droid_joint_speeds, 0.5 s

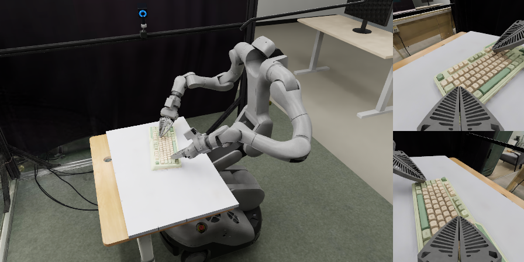R joints -97 -34 5 -130 -3 -46 55, 504 -144 77, 54 57 -62, 79 -59 15, 0. L joints 84 60 22 -137 -51 46 5, 490 57 72, 60 -52 -61, -71 -70 -11, 0. Camera 790 1256 1074, -28 -78 -56, -94 34 0

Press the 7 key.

[0.20, 0.11, -0.36, -0.05, -0.12, -0.23, -0.17, 1.00, 0.00, 0.00, 0.00, 0.00, 0.00, 0.00, 0.00, 1.00]
